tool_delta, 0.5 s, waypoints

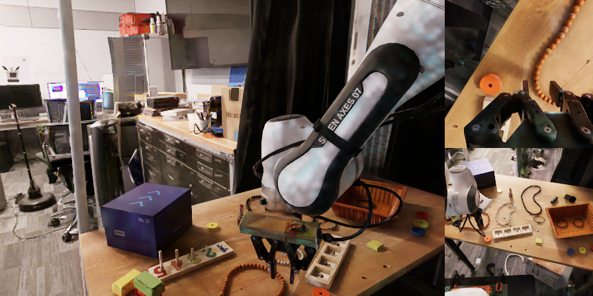R 119 426 544, 1 100 1, -91 1 42, 32. Camera 466, -1 25 97, 100 3 0

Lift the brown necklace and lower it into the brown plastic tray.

R501501524500501499499
